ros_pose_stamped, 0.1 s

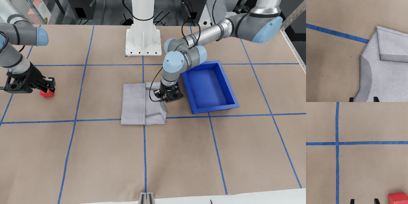R 483 -479 164, 0 0 -100, -1 -100 0, 34. L 499 112 78, 0 0 -100, 24 -97 0, 34. Camera 855 -11 803, -41 7 -91, 6 100 5
right_pose: {position: {x: 0.4827, y: -0.4792, z: 0.1645}, orientation: {x: 1.000, y: -0.007, z: 0.001, w: 0.002}}
right_gripper: {position: 0.0336}
left_pose: {position: {x: 0.4992, y: 0.1116, z: 0.0783}, orientation: {x: -0.992, y: -0.122, z: 0.000, w: 0.002}}
left_gripper: {position: 0.0337}

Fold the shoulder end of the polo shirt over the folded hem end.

right_pose: {position: {x: 0.4827, y: -0.4793, z: 0.1645}, orientation: {x: 1.000, y: -0.007, z: 0.000, w: 0.002}}
right_gripper: {position: 0.0342}
left_pose: {position: {x: 0.5130, y: 0.1128, z: 0.0502}, orientation: {x: -0.992, y: -0.123, z: 0.000, w: 0.002}}
left_gripper: {position: 0.0340}
